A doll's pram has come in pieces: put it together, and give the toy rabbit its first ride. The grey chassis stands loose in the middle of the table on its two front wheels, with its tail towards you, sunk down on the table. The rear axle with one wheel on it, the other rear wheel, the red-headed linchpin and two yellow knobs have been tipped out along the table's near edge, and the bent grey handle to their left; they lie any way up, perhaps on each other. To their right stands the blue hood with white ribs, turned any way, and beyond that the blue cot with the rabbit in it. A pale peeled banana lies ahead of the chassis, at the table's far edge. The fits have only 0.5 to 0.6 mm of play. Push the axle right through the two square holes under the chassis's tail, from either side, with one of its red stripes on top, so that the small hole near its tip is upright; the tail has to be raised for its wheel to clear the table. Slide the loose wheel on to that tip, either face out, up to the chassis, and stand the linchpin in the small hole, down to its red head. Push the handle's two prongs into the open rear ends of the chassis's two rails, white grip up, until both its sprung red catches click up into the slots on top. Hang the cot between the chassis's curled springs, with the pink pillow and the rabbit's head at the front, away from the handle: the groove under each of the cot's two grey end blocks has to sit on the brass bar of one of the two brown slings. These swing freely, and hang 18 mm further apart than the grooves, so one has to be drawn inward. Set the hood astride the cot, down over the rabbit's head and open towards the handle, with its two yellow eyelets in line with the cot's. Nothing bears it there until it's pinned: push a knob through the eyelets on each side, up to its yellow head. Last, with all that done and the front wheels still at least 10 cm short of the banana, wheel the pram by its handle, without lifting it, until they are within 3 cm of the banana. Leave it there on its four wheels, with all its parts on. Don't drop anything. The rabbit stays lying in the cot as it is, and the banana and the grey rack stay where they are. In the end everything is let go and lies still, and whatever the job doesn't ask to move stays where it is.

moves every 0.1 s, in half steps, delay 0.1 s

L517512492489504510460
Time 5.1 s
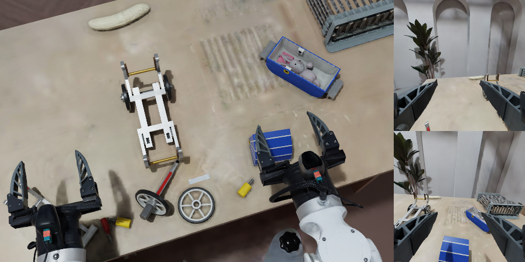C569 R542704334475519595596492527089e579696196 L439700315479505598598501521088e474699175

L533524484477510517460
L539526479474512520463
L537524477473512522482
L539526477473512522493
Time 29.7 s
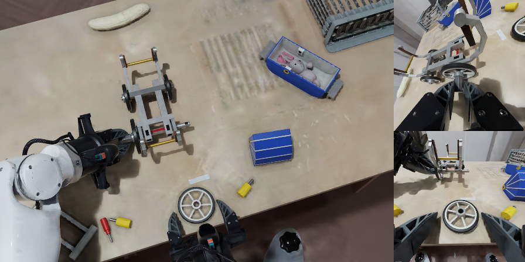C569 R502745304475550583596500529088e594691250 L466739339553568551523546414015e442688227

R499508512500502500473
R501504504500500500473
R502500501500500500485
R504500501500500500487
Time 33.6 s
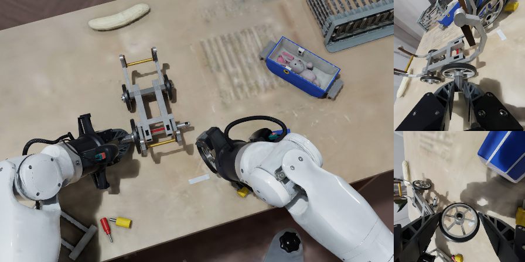C569 R508735329456582537555557439075e593691251 L466739339553568551523546414015e442688227

R494496561475518522490
R494496561478516521490
R497498541486512513490
R495498534489510510490
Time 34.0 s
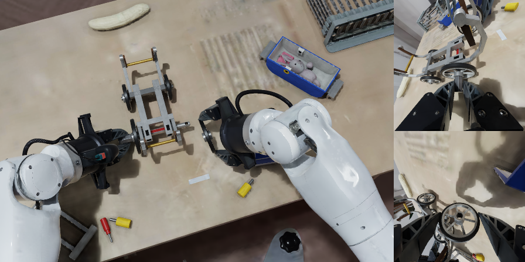C569 R508735340448580529539553425075e586690257 L466739339553568551523546414015e442688227

R492500531487508511490
R493500533489508511490
R495500528491508510490
R495500517494504507490
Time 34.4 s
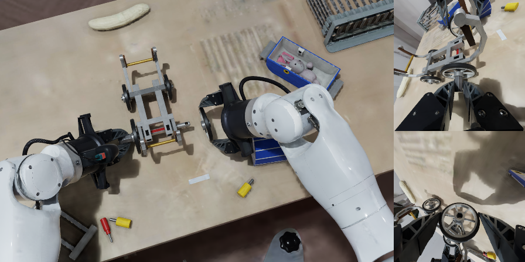C569 R507735346444578526530549418075e582689261 L466739339553568551523546414015e442688227

R491504510497502503490
R488508505497502503490
R487510503497502503490
R486510505497502503490
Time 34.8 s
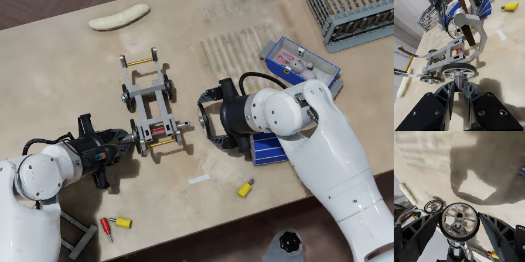C569 R506736348442577525528548416075e579688263 L466739339553568551523546414015e442688227

R486510505497502503490
R489508503
R494504500
R496500499
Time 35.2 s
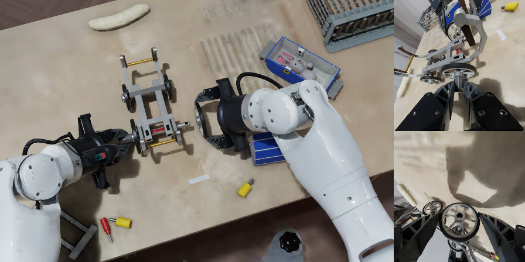C569 R504737349441577525526547415075e578688264 L466739339553568551523546414015e442688227

R496500499
R496502499
R496502499
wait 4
R494500498
R491500495500502500490
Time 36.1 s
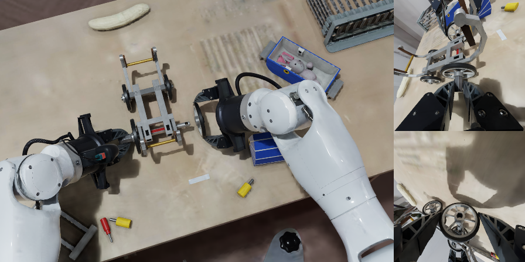C569 R503737349441577524526547415075e577688264 L466739339553568551523546414015e442688227

R491500495
R491500494499502502490
R491502494
R491502494
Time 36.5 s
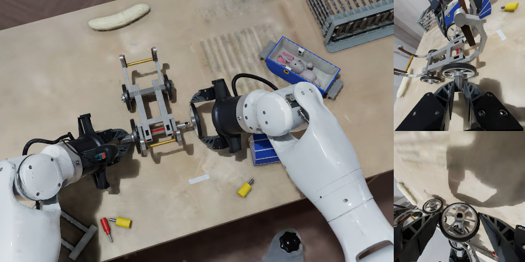C569 R501737349440576525524547415075e577688263 L466739339553568551523546414015e442688227

R493502496
R493504496
R489504495
R487502494
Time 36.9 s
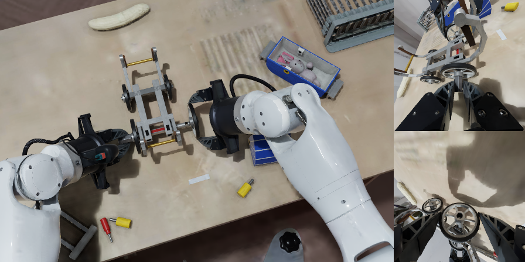C569 R500737348441576526524547415075e576689263 L465739339553568551523546414015e442688227

R489500493
R491500494
R491500494
R491500494
R491500494
R491500494
R491500494
R491500494
R491500494
R491500494
R491500494
R491500494
R491500494
R497500495
R503500497
R507500498
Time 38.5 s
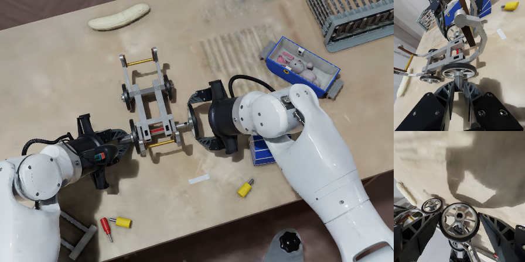C569 R500737348441576526524547415075e576689263 L465739339553568551523546414015e442688227

R508500502
R508502502
R508502502
R508502502
R508502502
R508502502
R506502502
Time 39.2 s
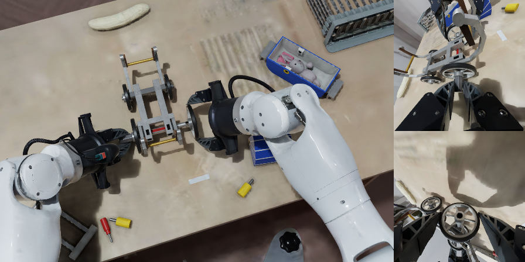C569 R500737348440576525524547415075e576689263 L466739339553568551523546414015e442688227

hold
hold
hold
hold
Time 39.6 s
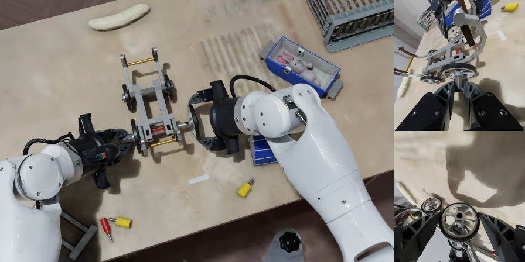C569 R501737348440576525524547415075e576689263 L466739339553568551523546414015e442688227

hold
R502500499
R504500499
R501500498
R495498497
R492498498
R490500497
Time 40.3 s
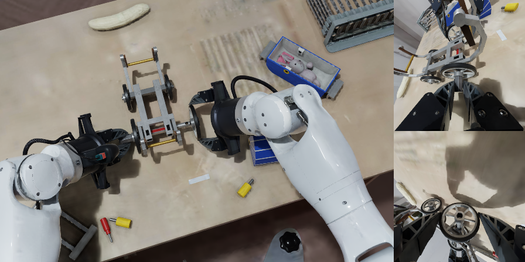C569 R501737348440576525524547415075e576689262 L466739339553568551523546414015e442688227

R488500497
R488500497
R490498497
R492498498
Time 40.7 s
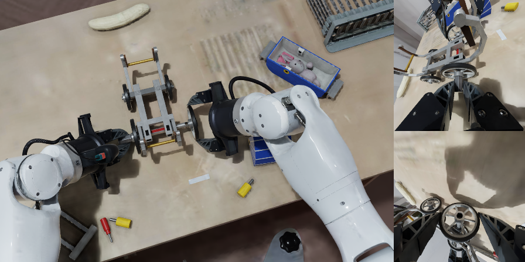C569 R500737348441576525524547415075e576689262 L466739339553568551523546414015e442688227

R494498498
R494498498
R494498498
R494498498
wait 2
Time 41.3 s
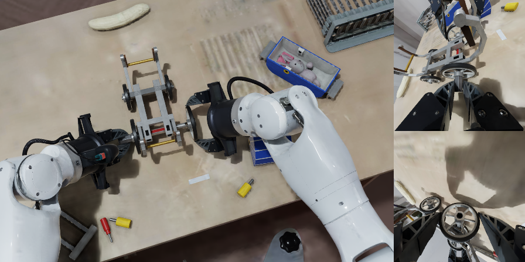C569 R499737347440576525524547415075e575689262 L466739339553568551523546414015e442688227

hold
R490500497
R481500495
R485500496
R488500497
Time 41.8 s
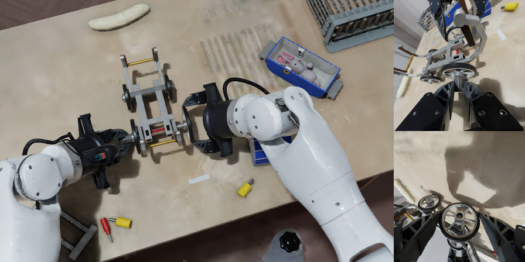C569 R497737347440576525524547415075e574689262 L466739339553568551523546414015e442688227

R488500497
R486500496
R488500497
R490500497
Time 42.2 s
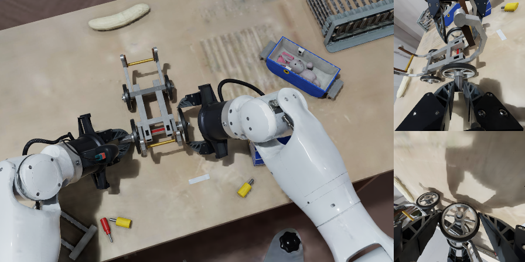C569 R494737346440576525524547415075e573689262 L466739339553568551523546414015e442688227

R488500497
R488500497501500498490
R492500498
hold
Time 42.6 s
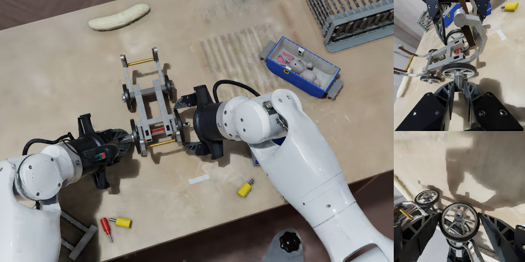C569 R493737346441577525524547415075e572689262 L466739339553568551523546414015e442688227

hold
hold
R498502499504500501490 L500502500504500501490
R498506499508500502490 L500506500508500502490
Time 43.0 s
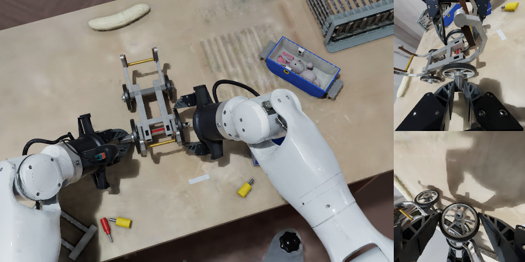C569 R493737346441577526524547415075e572689262 L465739339553568551523547415015e442688227

R499508496504500501514 L501506496504502501514
R501506496502500501512 L503504497500502500512
R502500501500500500508 L501502498500500500509
R504502501 L499504498
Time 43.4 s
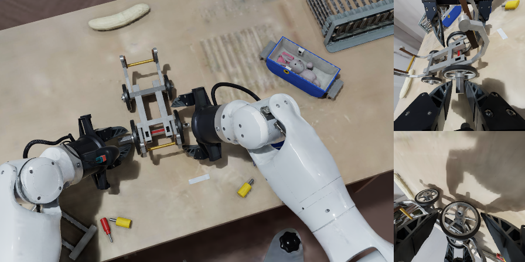C569 R492738345440575528524550417086e572690261 L466739339553567553522549416025e442688226

R506502502 L499504498
R505500503 L497506497
R503500503 L497504497
R503502503 L498504499
R503502503
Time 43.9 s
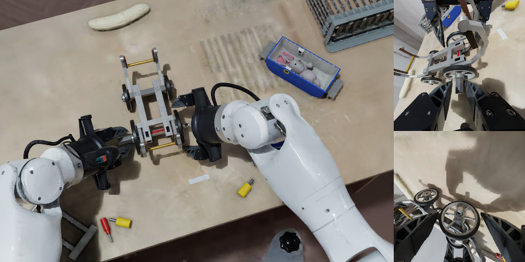C569 R492738345440576527524549416086e572690261 L466739339553567553522549416025e442688226

hold
hold
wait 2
R517480492 L492476492
R531460485 L486454484
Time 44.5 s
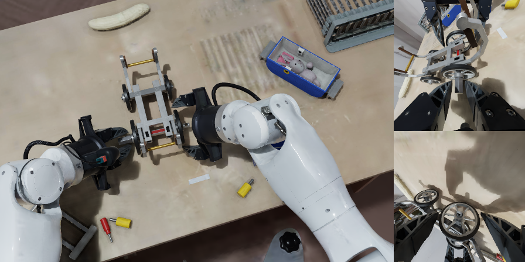C569 R493737345441576527524549416086e573690261 L466739338553567552522549415025e441689225

R540450482 L478462465494494498540
R541448478 L480484445486492498540
R536456483 L484498444485494500533
R519478491 L485504440482490499514
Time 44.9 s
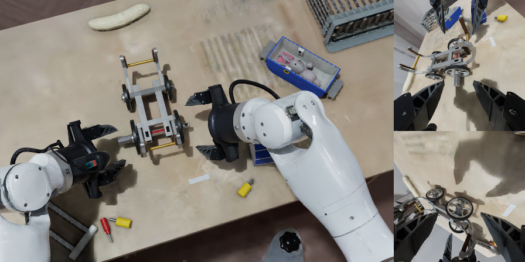C569 R500727342441576528524549416086e580691258 L462732331551570550526543414063e438689219

R505496495 L485508432478488498505
R499502496 L486510436482490499500
L485512434482490499500
L484512427478488498500e469490452
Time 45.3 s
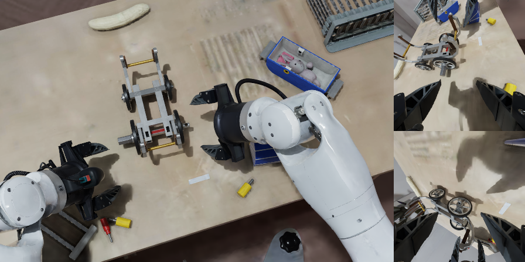C569 R502726341441576528524550416086e581691258 L460733319548576544533531411072e435690211

L487510434480490499500e463484459
L480510435479490501500
L481510433479488501500
L486510438482490499500
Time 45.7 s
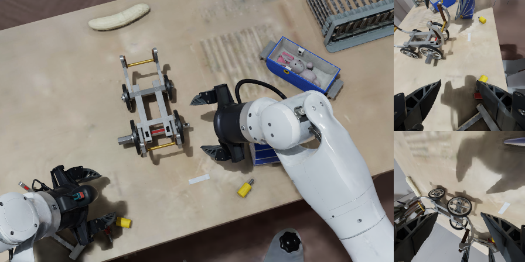C569 R502726341441576528524549416086e582691258 L457734306546581536541517411072e430688203

Re510496503 L492508461488496499500e471480478
Re512496503 L494504469490496499500e468474481
R501498502 L484502469491494504500
R499496504 L487502472491496502500
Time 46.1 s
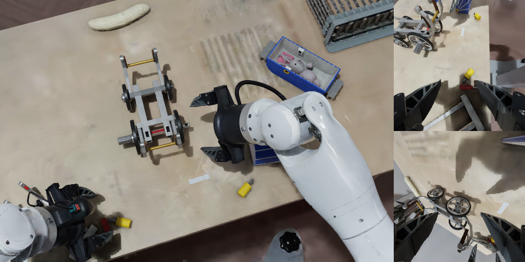C569 R502726340441576527524549416086e582691258 L456736297545584531546508411072e426685198

L495504474492496500500
L495500480494496498500e478480488
L497502481494498498500e476478489
L486502482495498503500
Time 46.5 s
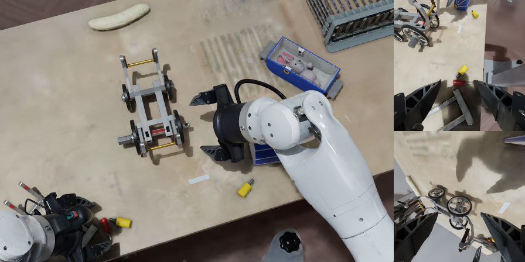C569 R502726341441576528524549416086e582690258 L455736292545585527548503412072e423683196

L491498487496496501500
L498500485494496498500
L499500489
L500500494e486486496
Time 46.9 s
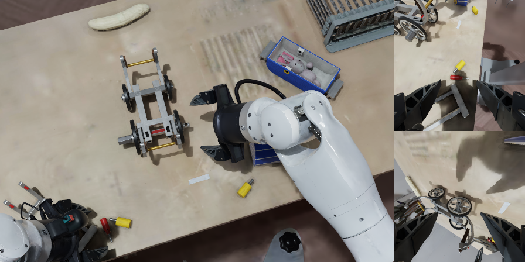C569 R502726341441576528524549416086e583690258 L454737290543586525550500413072e421681194

Le486486498
L494498500
L497496503
hold
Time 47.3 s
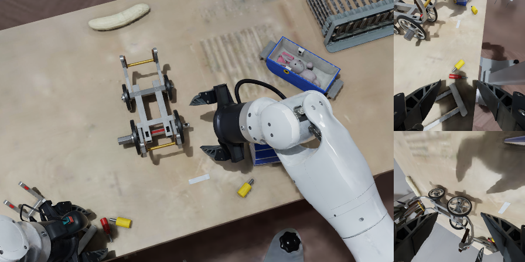C569 R502726341441576528524549416086e583690258 L454737289544586525550500413072e420679194

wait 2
L507518506500508500500
L513536512500514500500
L517536513500508500500
L517528515
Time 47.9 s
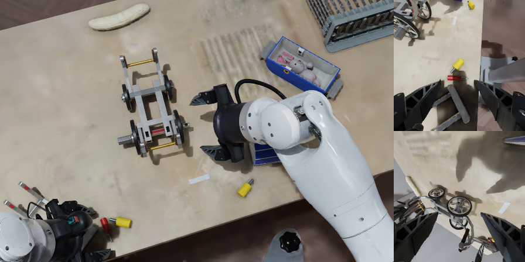C569 R502726341441576528524549416086e583690258 L455741290545587522545500411072e421680196

L516524509
L515520506e502502509
L509510505500500500464e497496505
L499502502500500500464
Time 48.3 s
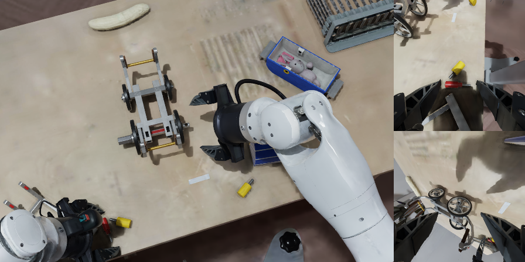C569 R502726341441576528524549416086e583690258 L458746292545586522545500411066e422682198

L495498503502500501478
L498500499500500500487
L499500498500500500487
L501500498500500500487
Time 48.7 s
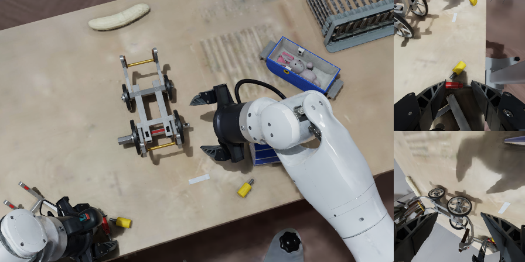C569 R502726341441576528524549416086e583690258 L458746292545586523545500411051e422681199

L500470500
L500440500
L497456503
L495486503
hold
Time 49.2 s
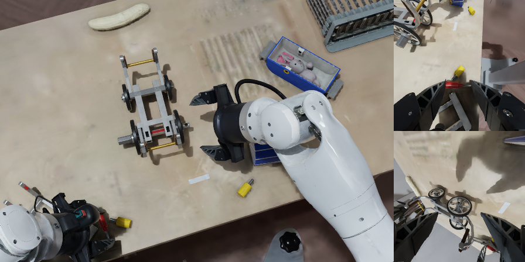C569 R502726341441576528524549416086e583690258 L458739292545586523545500411051e420680199

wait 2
L515480504500518500490
L529458506500534500490
L528446520504536501490
L529450524504536501490e483468562
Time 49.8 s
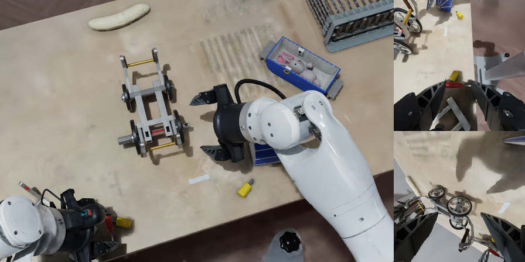C569 R502726341441576528524549416086e583690258 L462734291548586514530498405051e419678204

L533462523504536501490e487464565
L521464528505536503490
L524472525504536501490
L536480522504538499490
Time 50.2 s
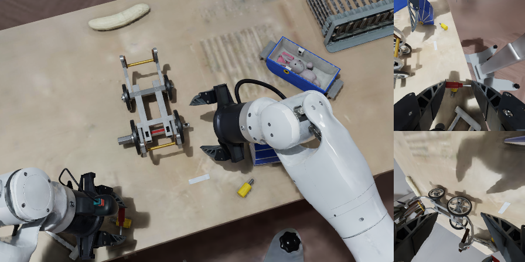C569 R502726341441576528524549416086e583690258 L468729293550587500503499400051e418673216

L538490521502538499490e510474563
L539496519502536499490e510468565
L528492528506536502490
L533498523504538501490
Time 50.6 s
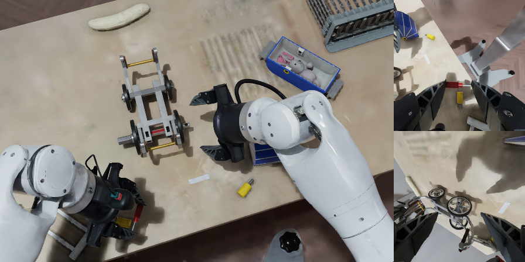C569 R502726341441576528524549416086e583690258 L475729295548586487475499403051e421669228

L543514518502538501490
L540516521502536499490
L538526521502536499490
L537532518502534501490e547480558
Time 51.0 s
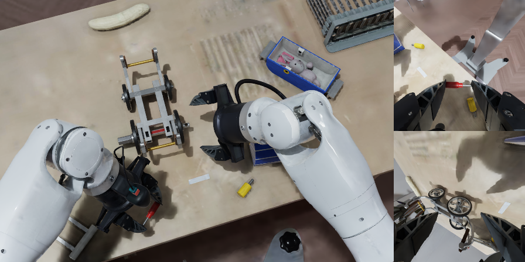C569 R502726341441576528524549416086e583690258 L481733297543587474449500414051e427666239

L530522512500522500490e534480544
L519514515502514499490
L511520511502510501490
L514524504500508500490
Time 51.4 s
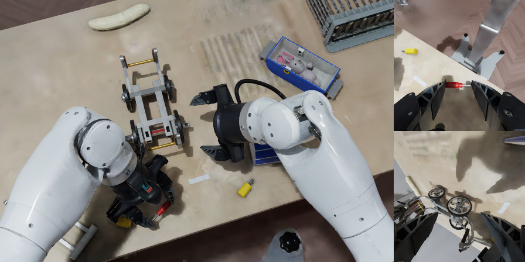C569 R502726341441576528524549416086e583690258 L485739299539587468437500423051e434664247

L514520502501508498490e515482521
L510518501500506500490e509476521
L501502511
L504502509
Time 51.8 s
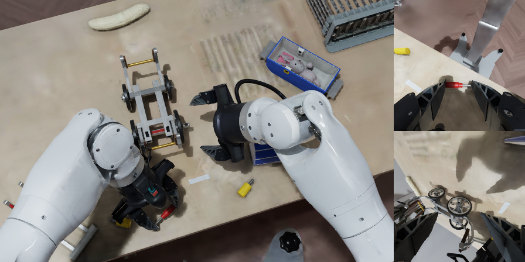C569 R502726341441576528524549416086e583690258 L487743299537587466433500425051e436662250

L502512501
L502516499e507484512
L503514497e507480514
L500498508502502501514
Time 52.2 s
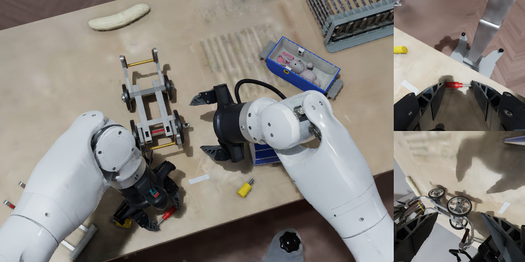C569 R502726341441576528524549416086e583690258 L487746299537586466433499426051e437661251

L500498506502502501513
L504500501500502500509
hold
hold
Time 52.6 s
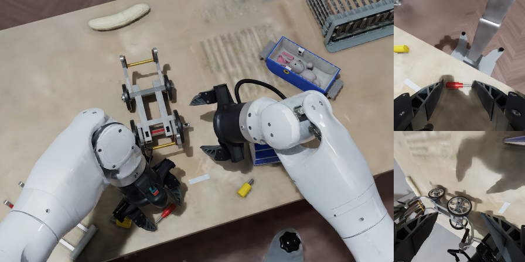C569 R502726341441576528524549416086e583690258 L487746300537587466433500426062e437659252

hold
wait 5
R501488471497496497460 L492484506
R502476445493490494460 L486468513
R499472434491488494463 L483462518
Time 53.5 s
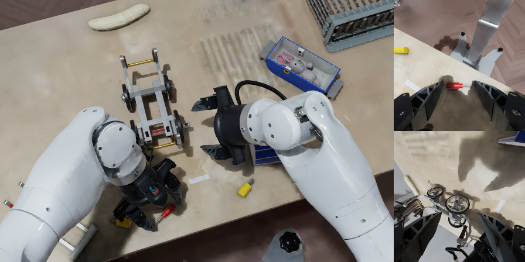C569 R502724337441577525526547416063e584690258 L487744300537586465432499427062e437658253

R499476434490486491482 L476472512507504504511e480462505
R496480431490484491493e533480515 L470482504511510505511e471458499
R497480435490486491500e538474521 L465480505513512506506
R498490437489482487500 L461488500518514509500
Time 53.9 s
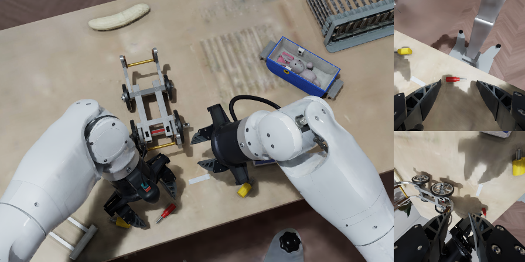C569 R502719323444582513537538415036e588688259 L483739301533589468428501430072e434652253

R487496432485478486500 L456496488524518513500
R487496455490484491500e508474531 L465496491516512509500e465468482
R483504462490484491500e504468538 L463496490518508509500e459468475
R489522458486478482500 L456494494530510512500
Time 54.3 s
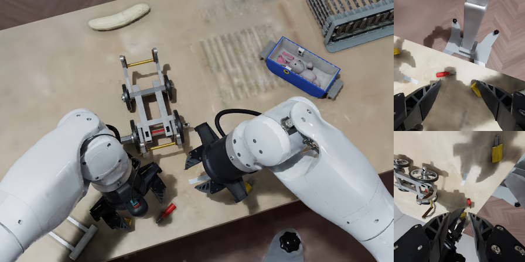C569 R500719311450587498550527418036e589684264 L476739299523595477421505439073e426647248

R475536460482474483500 L450496487534506513500
R467546470481476485500e449474544 L446498484532500513500
R468556489483480485500e446468546 L456496486528496512500
R471562509487482486500 L462498488524494511500
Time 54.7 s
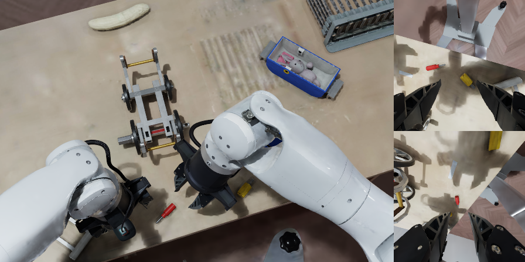C569 R495727303463590478566509425036e582680272 L468739298513599500418511444073e416643239

R472558511487484488500 L470498488520494510500
R483530502491492494500 L466498487524490513500
R492506500e496482515 L462500486527488515500
Re508482515 L463502482526486519500
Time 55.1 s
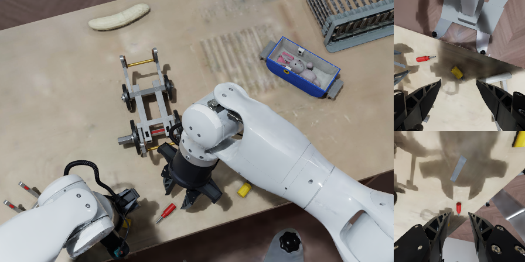C569 R491736304470590469572500431036e572676277 L461738297503598519420514442073e410642231

R507500506 L465502482523484521500
L469500483521484520500
L469500483521484520500
L473502485519484522500
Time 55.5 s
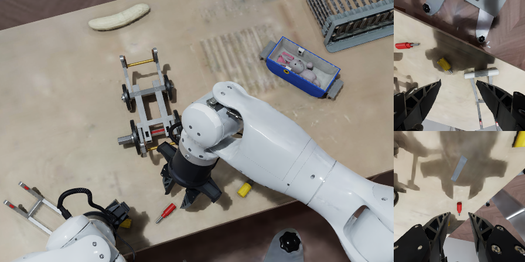C569 R491736305471591469572500431036e573674278 L453738294484592536425513435073e408643227

L475502485516482525500
L483502487514484526500
L487502488512486526500e526522536
L497502495507492514500e517514523
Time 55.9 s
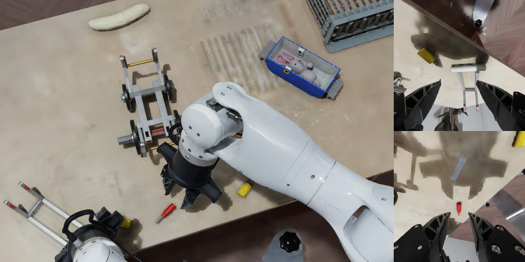C569 R491736305471591469572500431036e573674278 L446737292461582543434507426073e411646230

Re507490506 L499504496505492512500
Re506490508 L487500494508488517500
R503500503 L493500496508492517500
L494502498507492514500
